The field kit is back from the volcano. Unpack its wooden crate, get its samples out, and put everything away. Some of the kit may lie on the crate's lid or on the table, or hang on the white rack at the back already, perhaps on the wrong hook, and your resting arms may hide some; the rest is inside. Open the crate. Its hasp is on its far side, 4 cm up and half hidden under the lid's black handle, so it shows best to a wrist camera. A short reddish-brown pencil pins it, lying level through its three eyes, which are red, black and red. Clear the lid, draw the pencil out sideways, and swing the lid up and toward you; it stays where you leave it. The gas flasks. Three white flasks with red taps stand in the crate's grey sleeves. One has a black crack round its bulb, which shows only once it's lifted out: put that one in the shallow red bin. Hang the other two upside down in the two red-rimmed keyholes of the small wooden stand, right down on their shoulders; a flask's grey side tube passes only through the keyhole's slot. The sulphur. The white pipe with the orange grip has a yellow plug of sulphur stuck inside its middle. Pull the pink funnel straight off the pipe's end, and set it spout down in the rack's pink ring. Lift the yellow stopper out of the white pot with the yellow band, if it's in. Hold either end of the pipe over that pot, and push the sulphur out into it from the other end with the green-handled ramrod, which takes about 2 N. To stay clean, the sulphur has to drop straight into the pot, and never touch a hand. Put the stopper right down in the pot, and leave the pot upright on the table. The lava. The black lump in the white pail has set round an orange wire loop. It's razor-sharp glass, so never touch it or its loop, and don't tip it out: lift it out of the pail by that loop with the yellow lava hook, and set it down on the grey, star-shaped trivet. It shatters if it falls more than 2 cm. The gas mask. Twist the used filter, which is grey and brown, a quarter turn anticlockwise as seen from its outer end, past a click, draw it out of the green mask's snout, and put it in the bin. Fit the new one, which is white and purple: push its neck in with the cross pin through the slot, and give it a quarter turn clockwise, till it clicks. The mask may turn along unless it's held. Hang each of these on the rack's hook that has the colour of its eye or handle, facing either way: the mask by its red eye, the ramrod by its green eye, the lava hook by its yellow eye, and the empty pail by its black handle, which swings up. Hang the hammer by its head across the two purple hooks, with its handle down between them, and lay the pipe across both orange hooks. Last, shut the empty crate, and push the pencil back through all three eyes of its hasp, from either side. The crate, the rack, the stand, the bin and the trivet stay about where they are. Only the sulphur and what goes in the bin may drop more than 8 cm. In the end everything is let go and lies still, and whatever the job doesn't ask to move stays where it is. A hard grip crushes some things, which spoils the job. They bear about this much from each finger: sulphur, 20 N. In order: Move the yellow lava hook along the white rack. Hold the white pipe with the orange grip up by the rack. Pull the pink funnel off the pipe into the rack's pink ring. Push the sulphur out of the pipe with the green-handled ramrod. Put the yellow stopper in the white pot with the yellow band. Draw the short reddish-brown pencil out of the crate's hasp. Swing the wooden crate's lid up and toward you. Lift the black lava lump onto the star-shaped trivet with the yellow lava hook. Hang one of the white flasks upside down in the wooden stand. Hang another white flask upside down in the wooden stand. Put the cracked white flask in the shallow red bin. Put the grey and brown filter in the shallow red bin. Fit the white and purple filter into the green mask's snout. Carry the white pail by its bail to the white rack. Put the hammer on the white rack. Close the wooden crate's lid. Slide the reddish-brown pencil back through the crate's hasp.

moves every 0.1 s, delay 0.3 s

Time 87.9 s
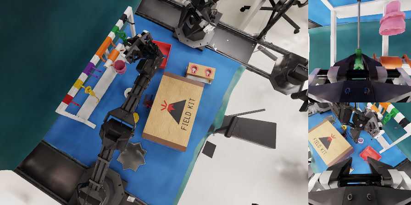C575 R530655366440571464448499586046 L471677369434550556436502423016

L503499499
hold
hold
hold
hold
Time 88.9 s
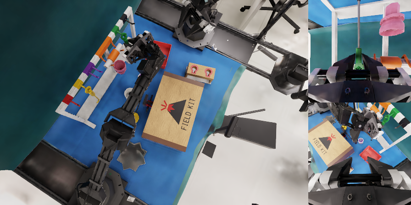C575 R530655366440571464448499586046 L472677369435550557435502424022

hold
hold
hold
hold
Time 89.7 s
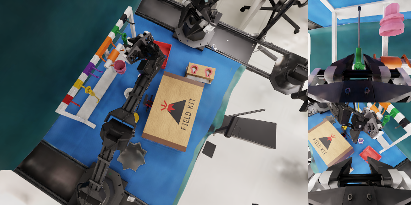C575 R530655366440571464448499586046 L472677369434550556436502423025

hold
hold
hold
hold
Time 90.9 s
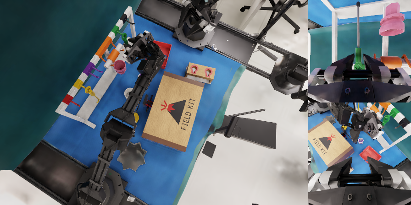C575 R530655366440571464448499586046 L472677369435550557436502424025

hold
hold
hold
hold
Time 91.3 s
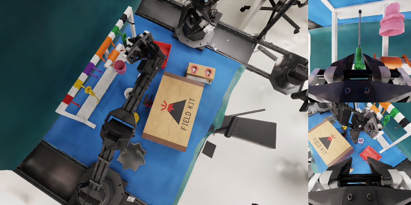C575 R530655366440571464448499586046 L472677369435550557436502424025

hold
hold
hold
hold
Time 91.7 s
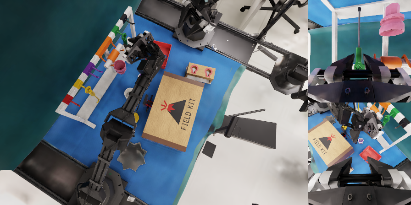C575 R530655366440571464448499586046 L472677369435550557436502424025

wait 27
L508494493
L517488486
L524481480
L527475476
L515483469499497492500
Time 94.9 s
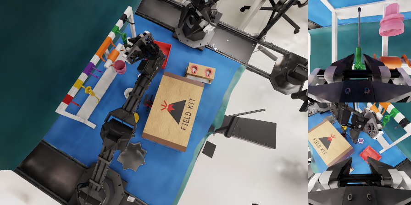C575 R530655366440571464448499586046 L473677368434550556436502423025

L503495464496494485500
L494504460494491481504
L490508460493490480500
L490510460493490480505
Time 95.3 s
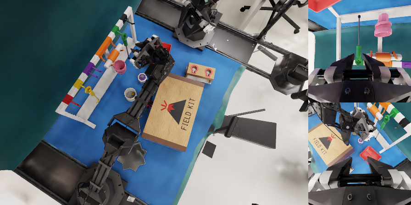C575 R530655366440571464448499586046 L481674361435552555436502423025

L489511461493490480500
L489512460492490480500
L489512460492490480500
L490512460492489480505
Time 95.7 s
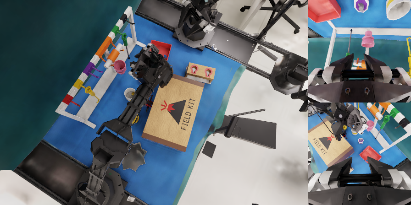C575 R530655366440571464448499586046 L480679346446572543447510416031

L491513460492489479505
L491514459492489479505
L492515459492489479500
L492515459492489480500
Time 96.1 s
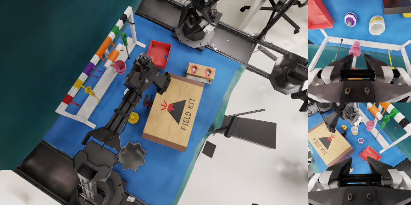C575 R530655366440571464448499586046 L478684333460587530460513409035

L493516459492489480500
L494517458492489480500
L494517459492489479500
L494517459491489479500
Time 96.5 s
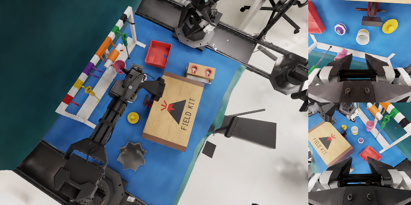C575 R530655366440571464448499586046 L476688319480596518473513404038

L494517459491490479500
L495518458491490479500
L496518458491489479500
L500526467492491484500
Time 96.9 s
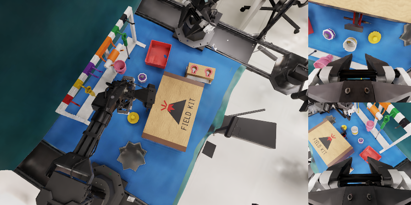C575 R530655366440571464448499586046 L475693306502600509488509401038

L503533476494493488500
L504526485495496493500
L502516491496497497500
L500511494496498499500
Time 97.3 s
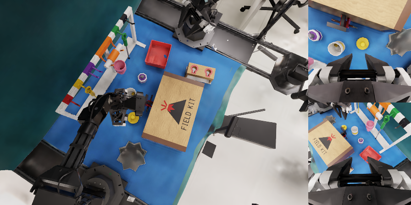C575 R530655366440571464448499586046 L474699294522597503499503400038

L500509494496498499500
L500509493496498499500
L500509494496498499500
L499507496497499499500
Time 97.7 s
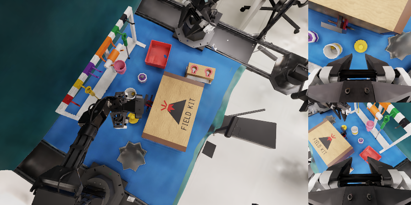C575 R530655366440571464448499586046 L475702293525597503500503400038

L499505497
L500503498
hold
hold
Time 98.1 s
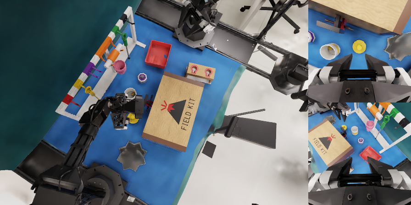C575 R530655366440571464448499586046 L475704292526597500501500400038

hold
L503511500
L505521500
L506524500
L506515499
L507512499
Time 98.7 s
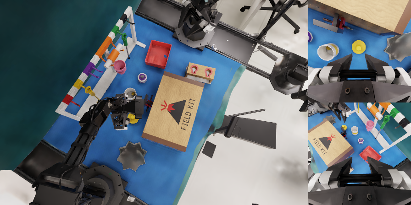C575 R530655366440571464448499586046 L475707291526596500502499400038

L507512499
L507513498
L506510498
L506508499
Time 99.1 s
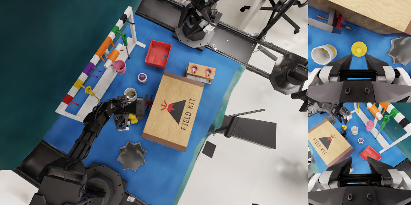C575 R530655366440571464448499586046 L475713292527596500503499400038

L506507499
L506507499
L506507499
L505505498
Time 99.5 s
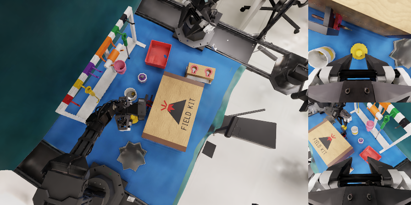C575 R530655366440571464448499586046 L476716291527596500503499400038

L504502499
L504501499
L504500499
L504500499
